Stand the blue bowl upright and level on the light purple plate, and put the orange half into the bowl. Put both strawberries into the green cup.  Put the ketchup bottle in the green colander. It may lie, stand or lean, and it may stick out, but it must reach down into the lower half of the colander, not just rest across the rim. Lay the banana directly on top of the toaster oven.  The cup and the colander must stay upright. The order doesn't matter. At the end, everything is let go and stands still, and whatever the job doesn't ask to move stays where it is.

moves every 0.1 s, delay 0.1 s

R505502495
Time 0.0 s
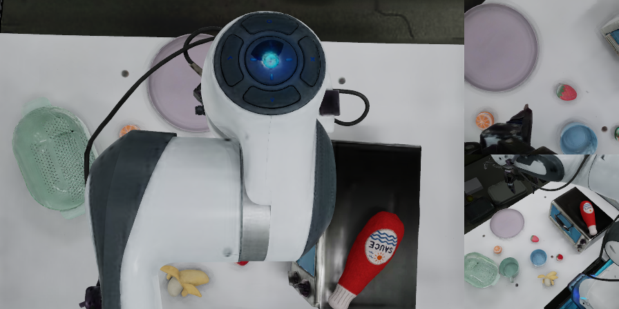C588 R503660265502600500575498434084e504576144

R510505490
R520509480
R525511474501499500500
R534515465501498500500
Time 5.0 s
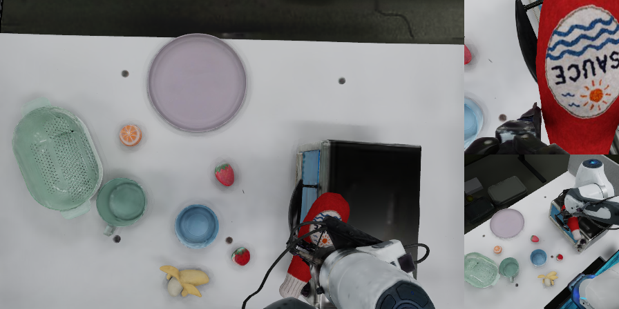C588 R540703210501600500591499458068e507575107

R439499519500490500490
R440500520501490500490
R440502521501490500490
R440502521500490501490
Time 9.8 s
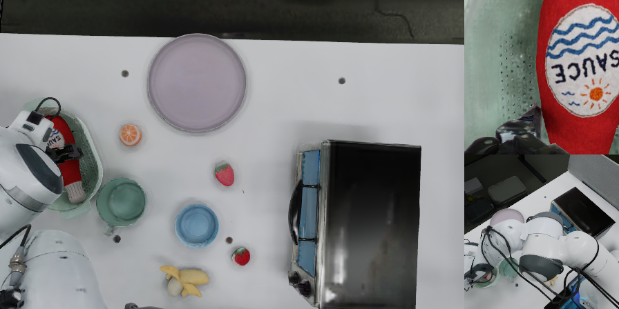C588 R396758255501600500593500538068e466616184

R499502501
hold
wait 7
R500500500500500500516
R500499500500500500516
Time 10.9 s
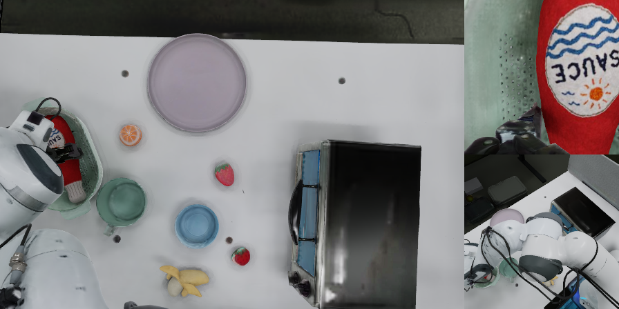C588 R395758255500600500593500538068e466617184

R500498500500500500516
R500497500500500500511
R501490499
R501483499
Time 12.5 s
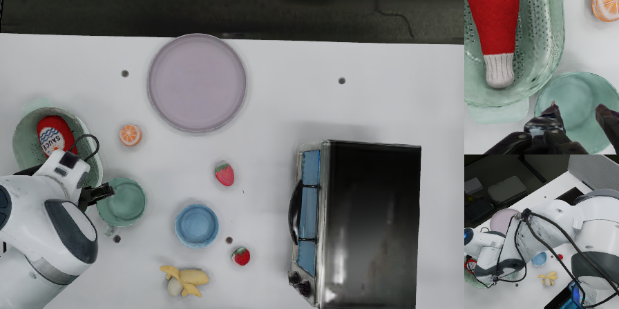C588 R433729231508600502595492531035e486583155

R552517466502503497500
R550521466501503497500
R544520471501502498500
R539518475502502498500
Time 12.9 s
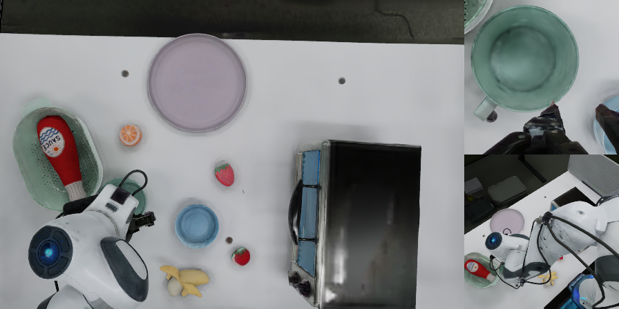C588 R454738218513599502596487526035e491578147

R532513479
R527511481
R519506488
R514503491
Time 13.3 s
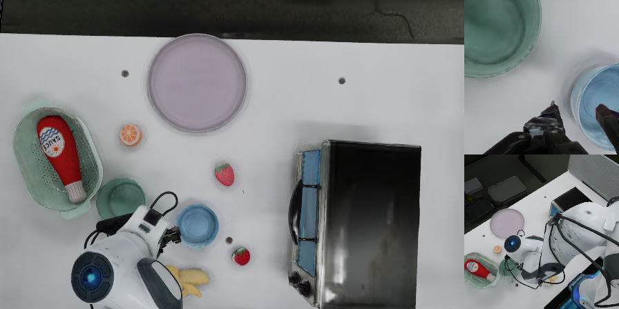C588 R465743211514599504596486525035e494577144

R506500496
R503500498
hold
hold
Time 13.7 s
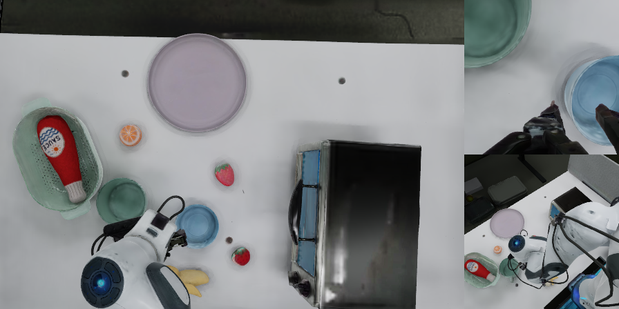C588 R467743210514599504596486525035e494577143

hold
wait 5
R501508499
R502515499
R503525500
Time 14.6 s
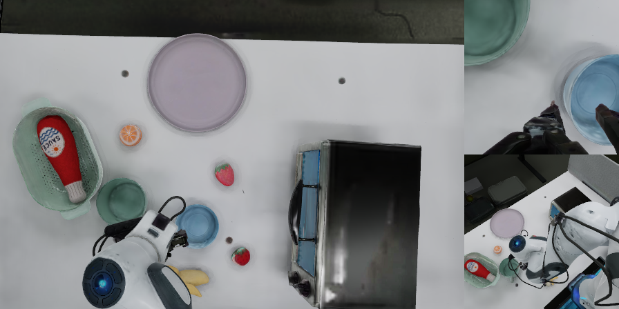C588 R467745210514599504596486525035e494578146

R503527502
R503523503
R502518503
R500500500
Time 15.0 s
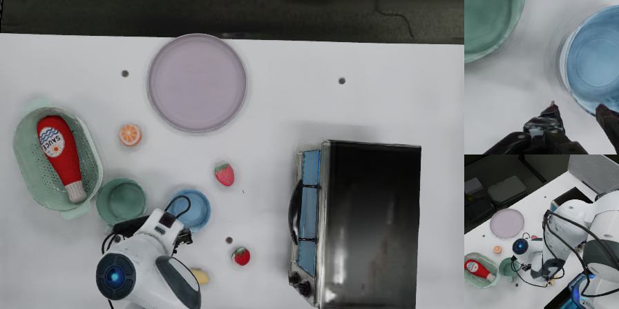C588 R469753210514599504596486525035e492581153

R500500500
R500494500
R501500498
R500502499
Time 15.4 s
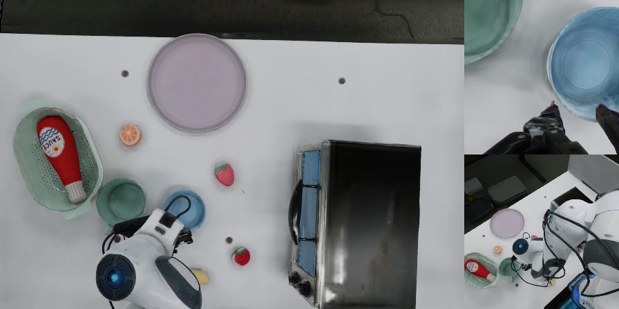C588 R469753210514599504596485525035e492581154

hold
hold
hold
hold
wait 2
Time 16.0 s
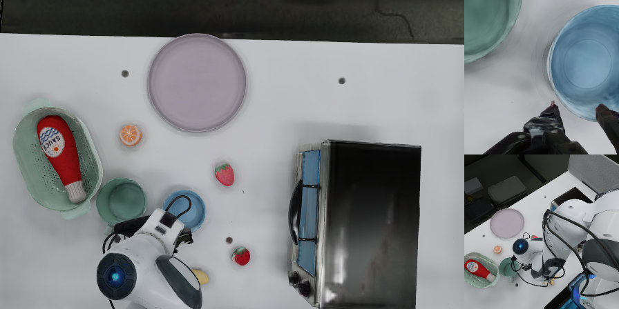C588 R469753210514599504596486525035e493580153

hold
R499493500500499500500
R499486501500497500500
R494484505500490500500
R490489507500484500500
R487500509499483500500
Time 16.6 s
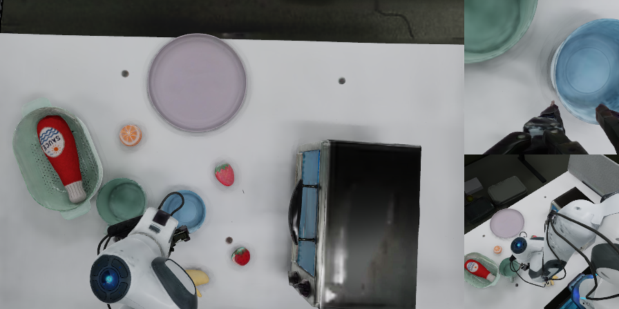C588 R466748212513599506592486536035e493579151

R488506512499483499500
R493513509500487499500
R498517504500492500500
R501516500500496500500
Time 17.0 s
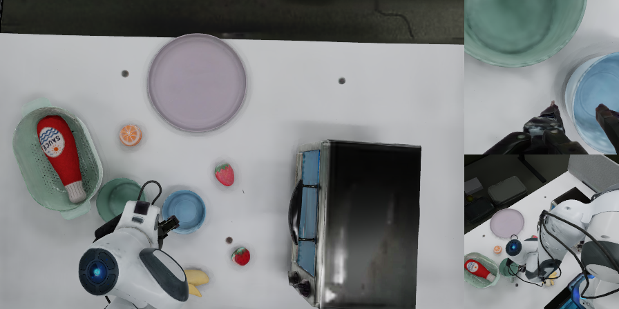C588 R462752215512599507582486556035e491582156

R501514502
R499509503
R500507501
R501504501501500500466
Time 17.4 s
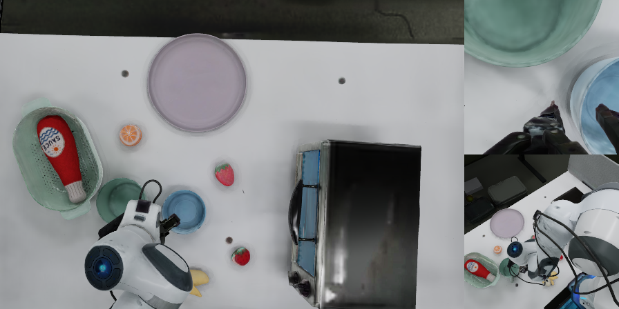C588 R462757215512599507581486557035e489584161

R501502501501500500466
R500501501501500500468
R500500500500500500478
R501500500500500500488
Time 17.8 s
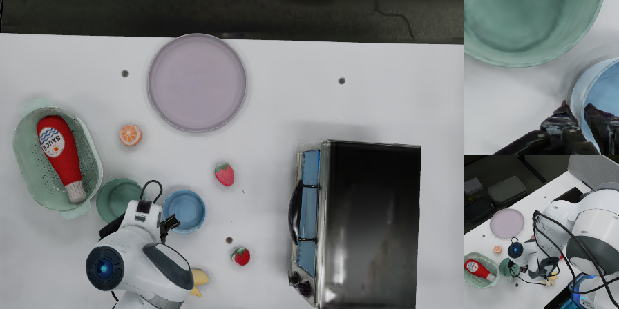C588 R462758215512599508581486557005e489585161

hold
hold
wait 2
R499492500
R498485499
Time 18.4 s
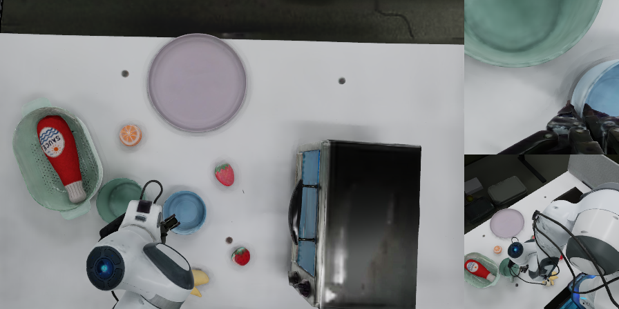C588 R462757215512599508581486557004e490584161

R500474509
R502471519
R505472538
R505475548
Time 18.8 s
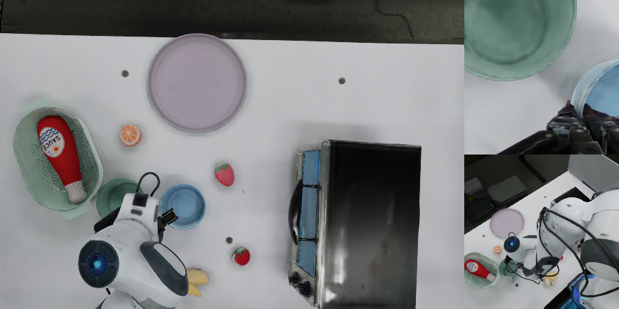C588 R462747222512599508581486557004e492581156

R506479557
R506484558
R506491560
R507495561
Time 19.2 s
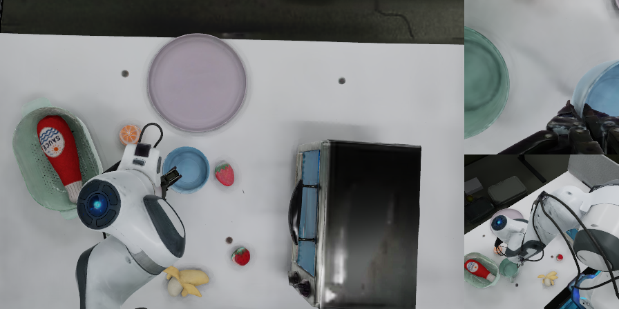C588 R465739245512599508581485557004e494584162

R507502562
R507508561
R506514560
R506516559
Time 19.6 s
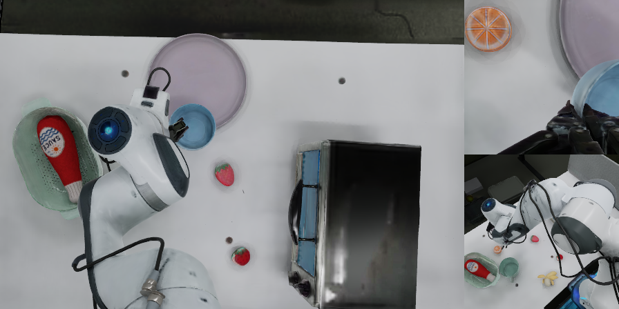C588 R469741275512599508581486557004e493597178

R505516553
R504515547
R503510537
R502507531
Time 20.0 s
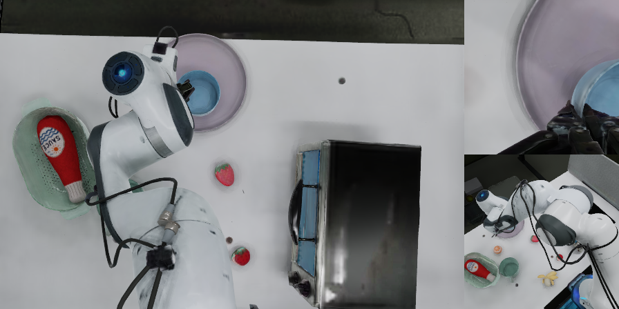C588 R471748294512599508581486557004e493611190

R502503521
R501502515
R500500506
R499499502
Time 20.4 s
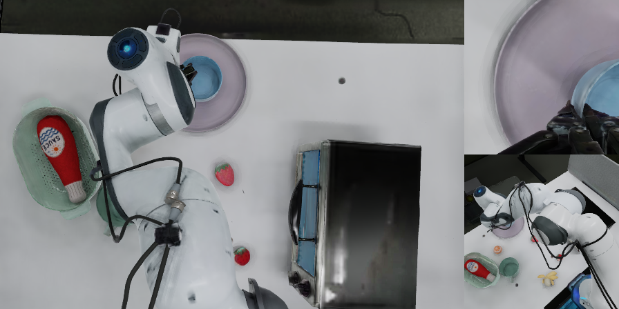C588 R472749301512599508581486557004e493617195

R498499499
R498499499
R498499499
hold
hold
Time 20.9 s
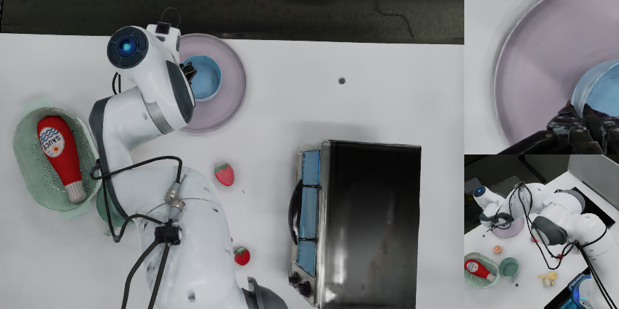C588 R471749301512599507581486557004e493618195

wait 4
R500506501
R500512501
R500516501
R500515502
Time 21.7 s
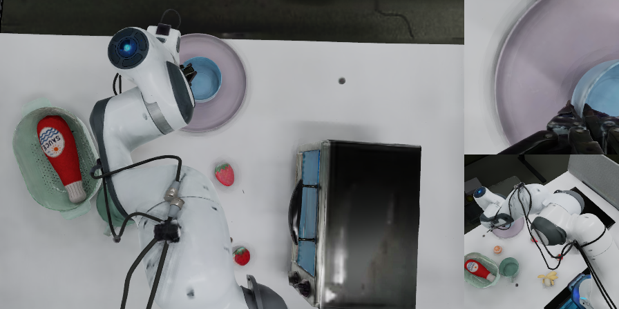C588 R471753301512599507581486557004e492619195

R500510502
R500507503
R500504502
R500502502
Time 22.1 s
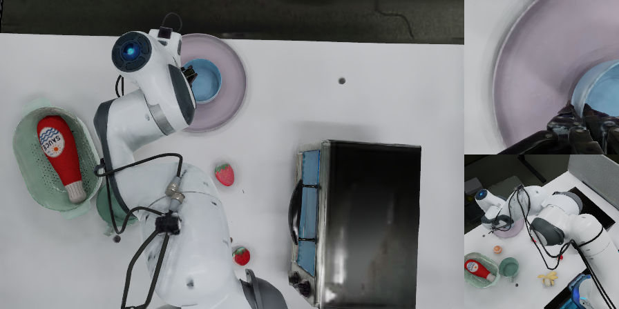C588 R471756301512599507581486557004e492621196

R500501502
hold
hold
hold
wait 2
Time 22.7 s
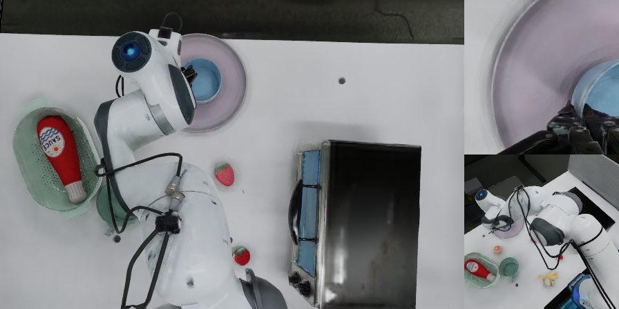C588 R471756301512599507581486557004e492622196

hold
hold
R500500500501500500519
R500500500501500500519
R500499498500500500517
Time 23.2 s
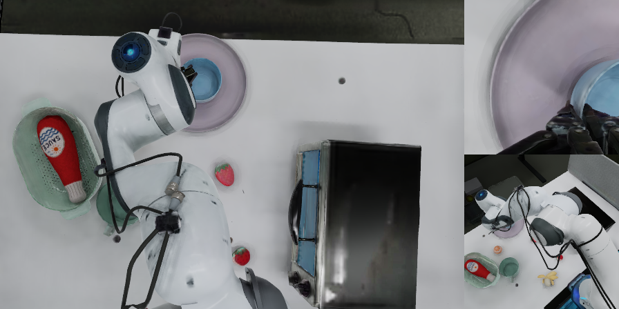C588 R471756301512599508581485557015e492621196

R500496498500500500508
R499489498
R498483497
R499476490
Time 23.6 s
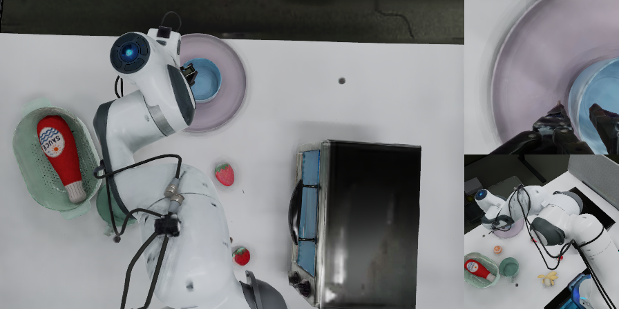C588 R471753301512599509581485557023e492619195

R502472484
R512480467499501502540
R520490455498502504540
R528502445498503505540
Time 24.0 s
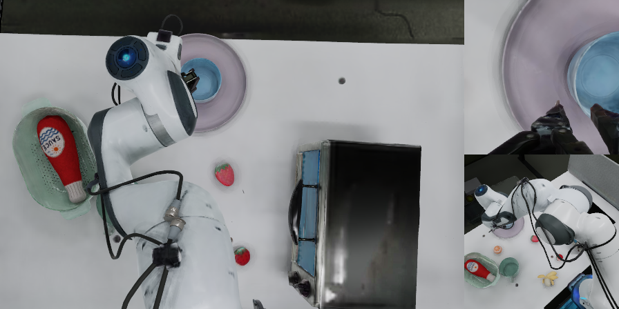C588 R474744292512599507582487556030e495608189

R529505443498503505534
R528506442498502505525
R527506443499503505516
R525506448499503505507
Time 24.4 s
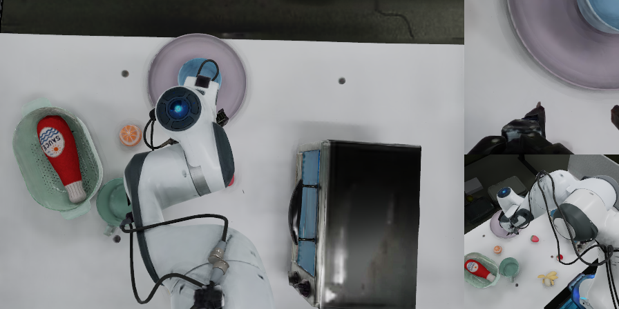C588 R489746266505600502585495552069e503594177

R522506453499502505500
R517504464499501503500
R514503470499501502500
R507502480
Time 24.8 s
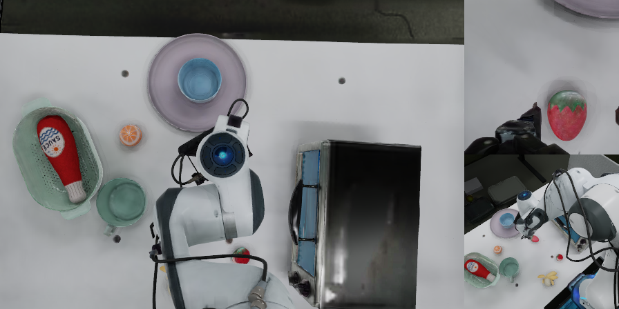C588 R498748251501600500587499550069e507589170

R506501486
R503500495
hold
R498500501
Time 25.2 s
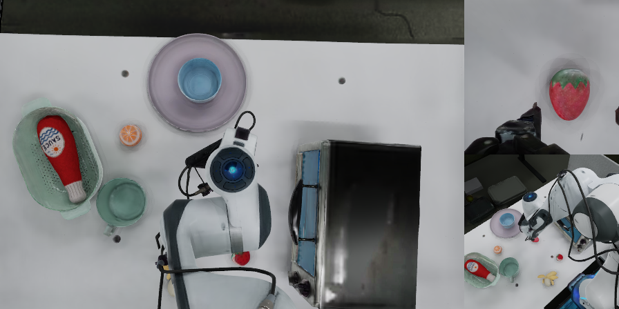C588 R500749246501600500587500550069e508587168

hold
hold
hold
R498508502
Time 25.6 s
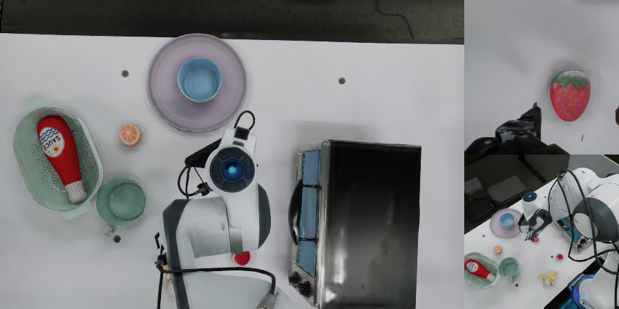C588 R500749246500600500587500550069e508587168

R496515504
R497524504
R500527504
R502523502
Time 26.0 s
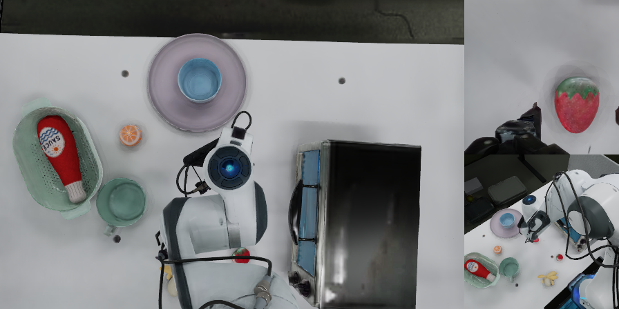C588 R498756247500600500587501550069e508591172

R501518502
R501510502
R501507502
R502505501501500500460
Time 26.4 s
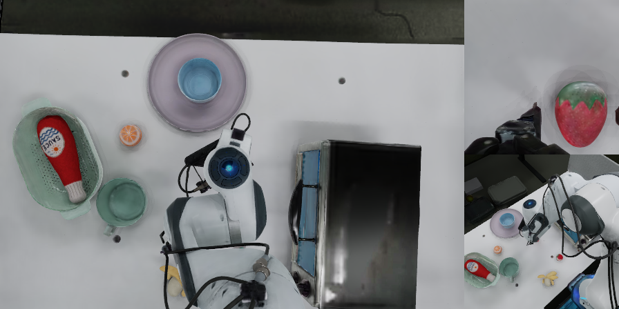C588 R498762247500600500587500550069e509595177

R502503501501500500460
R501501500500500499460
R501500500500500499460
R501500500500500499460
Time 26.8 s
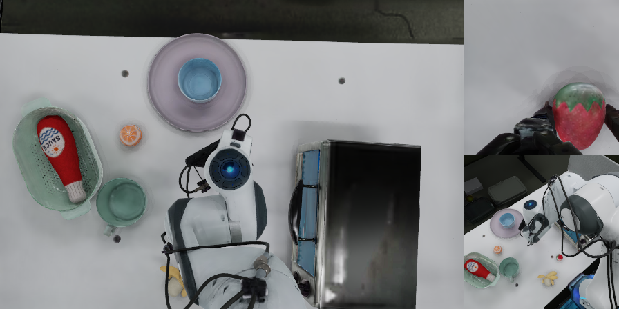C588 R498763247500600501587500550040e509595178

R502500500500500500461
R501500500500500500461
R500500500500500500461
hold
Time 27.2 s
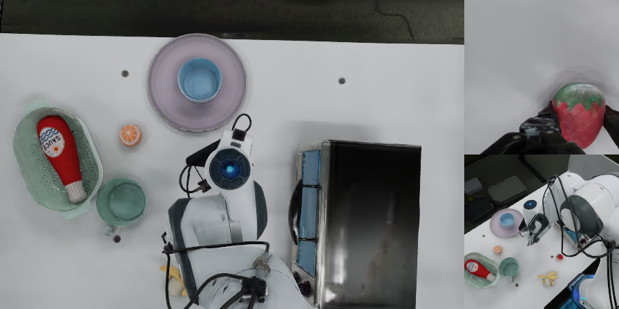C588 R499763247500600501587500550040e509595178

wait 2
R499493500
R499485500
R492472497499499500490
R484465494499498500490
R469460490498493498490
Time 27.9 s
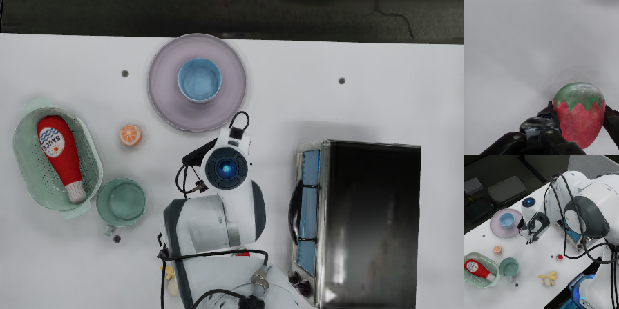C588 R495753247500600500586499551040e507590171

R461458487497490496490
R453460486496488495490
R452462487496487496490
R449471487496487496490
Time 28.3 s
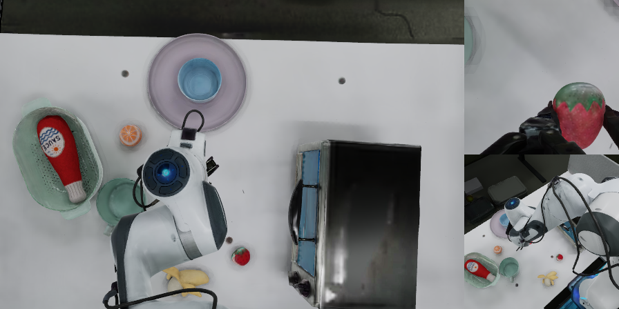C588 R476737241507600497575497566040e500583161

R446477486496487496490
R442488485495487496490
R442495486495487496490
R448505489495489496490
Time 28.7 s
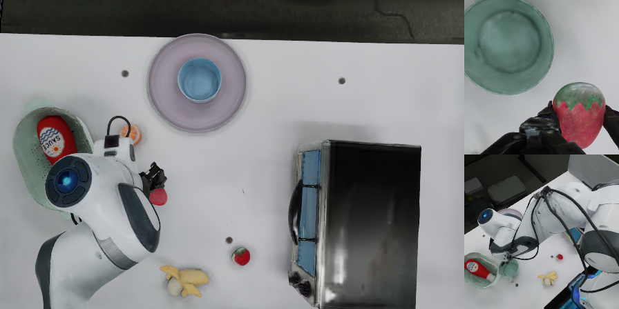C588 R452730234514599493559498581040e493583160

R454509490496491497490
R466511492497494498490
R474512493498496499490
R487513496
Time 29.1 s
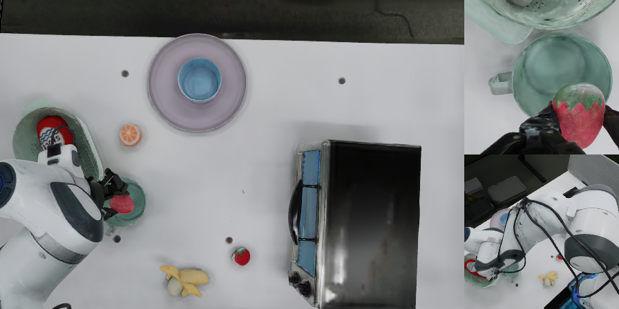C588 R436734230518598490550500586040e487588166

R495513498
R500507501
hold
hold
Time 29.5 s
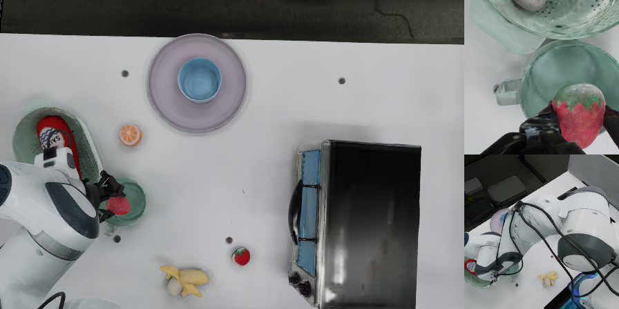C588 R435738229518598490550500587040e486590169

hold
R501506498
R503513497
R505526496
R506533497
R505531497
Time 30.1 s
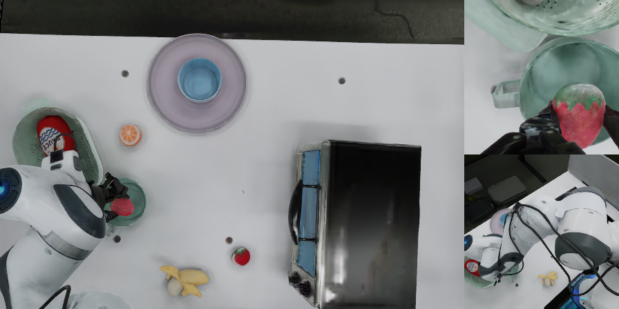C588 R437746227518598490550500587040e485592171

R504525498
R503518499
R503516500
R502512500
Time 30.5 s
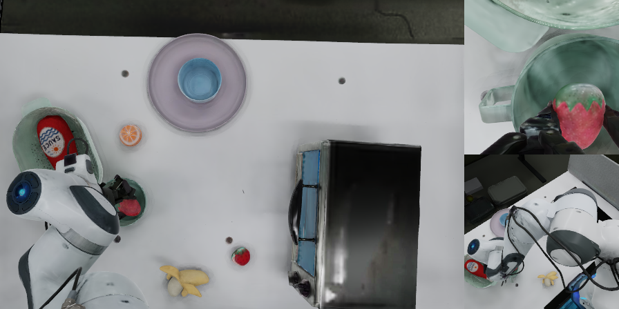C588 R438755227518598490550500587040e484596175

R501509500
R500504500
R500502500
hold
